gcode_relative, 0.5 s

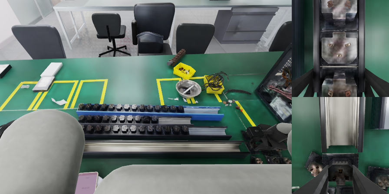R 344 -414 75, 1 28 -96, 100 0 0, 32. L 351 478 48, -1 -43 -90, -100 0 1, 62. Base. Camera 62 60 670, 70 0 -72, 0 -100 0

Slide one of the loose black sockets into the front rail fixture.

T1 G91 G1 X2.8 Y1.7 Z3.0 A-0.2 B-0.2 C0.0 S0.0
T2 G91 G1 X0.0 Y0.0 Z0.0 A0.0 B0.0 C0.0 S21.3
